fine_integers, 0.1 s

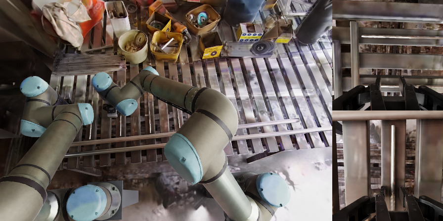R 427 267 14, -1 -1 -100, -1 100 -1, 31. L 370 473 95, 0 0 -100, 100 3 0, 39. Camera 13 50 976, 39 -3 -92, -7 -100 0
42694,26732,1384,218,-31350,149,3145,37006,47283,9541,21889,22511,10,3868

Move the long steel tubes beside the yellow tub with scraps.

42528,26038,4495,-458,-31353,113,3095,37003,47282,9538,21883,22508,19,3926
